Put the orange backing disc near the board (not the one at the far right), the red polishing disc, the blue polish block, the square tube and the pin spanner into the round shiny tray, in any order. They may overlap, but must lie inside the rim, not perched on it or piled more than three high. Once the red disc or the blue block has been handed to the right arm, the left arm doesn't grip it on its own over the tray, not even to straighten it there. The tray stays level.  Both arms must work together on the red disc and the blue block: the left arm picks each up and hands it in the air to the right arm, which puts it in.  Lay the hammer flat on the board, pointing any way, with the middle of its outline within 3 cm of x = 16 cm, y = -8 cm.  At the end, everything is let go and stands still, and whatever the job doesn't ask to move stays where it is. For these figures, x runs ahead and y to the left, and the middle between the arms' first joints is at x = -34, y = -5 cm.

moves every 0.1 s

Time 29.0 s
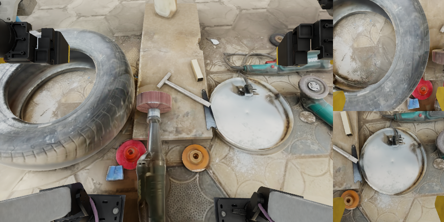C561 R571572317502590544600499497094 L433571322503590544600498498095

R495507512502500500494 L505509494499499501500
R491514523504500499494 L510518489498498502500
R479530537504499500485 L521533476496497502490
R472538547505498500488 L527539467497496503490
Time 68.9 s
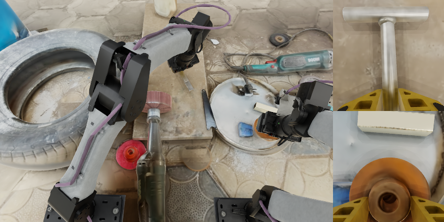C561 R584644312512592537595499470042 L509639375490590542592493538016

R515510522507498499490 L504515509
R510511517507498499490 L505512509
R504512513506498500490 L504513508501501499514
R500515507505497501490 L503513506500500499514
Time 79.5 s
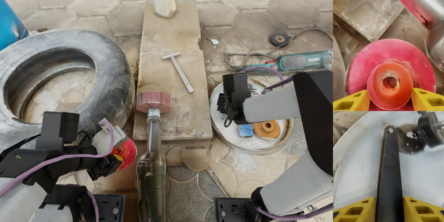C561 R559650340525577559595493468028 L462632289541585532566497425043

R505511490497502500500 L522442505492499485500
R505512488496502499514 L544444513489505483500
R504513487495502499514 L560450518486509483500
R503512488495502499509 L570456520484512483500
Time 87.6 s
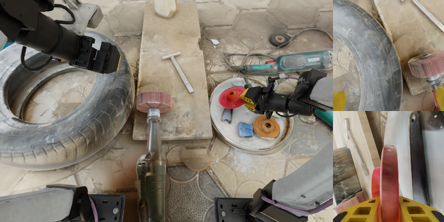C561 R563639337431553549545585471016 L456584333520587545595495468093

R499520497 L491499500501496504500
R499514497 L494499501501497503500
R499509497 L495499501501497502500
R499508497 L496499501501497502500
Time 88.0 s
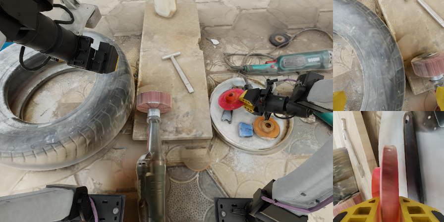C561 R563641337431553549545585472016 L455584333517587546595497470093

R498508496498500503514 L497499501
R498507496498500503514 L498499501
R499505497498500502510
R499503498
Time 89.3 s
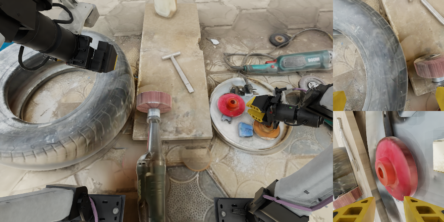C561 R569642330429552548541585468034 L454584333515587547596498472093

R488440489497500501523
R482428488499500500540
R478427486499500500531
R478442488498500501529
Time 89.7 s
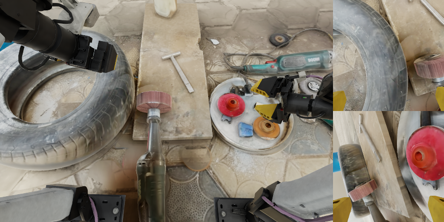C561 R566622328431552550544585472084 L454584333515587547596499472093

R482456492498500501514
R490473495497500501507
R494485498497501501500
R497490499497501501500
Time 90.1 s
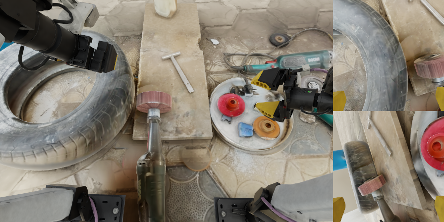C561 R563615326430552550543586471094 L454584333515587547596499472093

R497491499
R497491499
R498491500
R498492501
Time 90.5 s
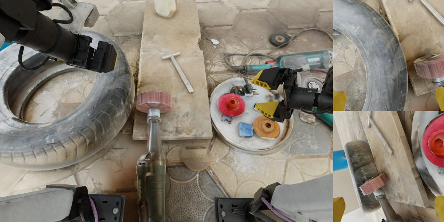C561 R563614326430552549542586470094 L454584333515587547596499472093

R500494501
R500498500
hold
hold
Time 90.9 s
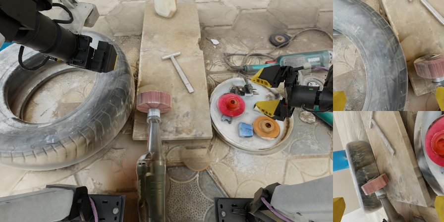C561 R562613326430552549542586470094 L454584333515587547596499472093

hold
hold
hold
hold
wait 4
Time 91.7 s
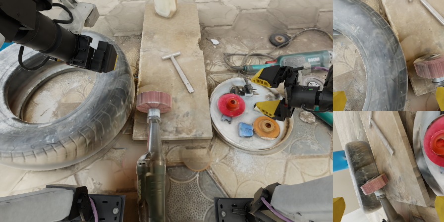C561 R562613326430552549542585469094 L454584333515587547596498472093

hold
hold
hold
hold
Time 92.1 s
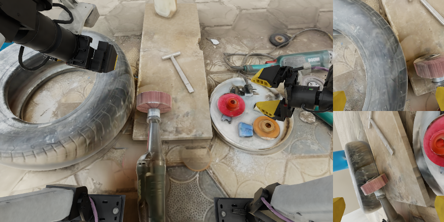C561 R562613326430552549542585469094 L454584333515587547596498472093

done
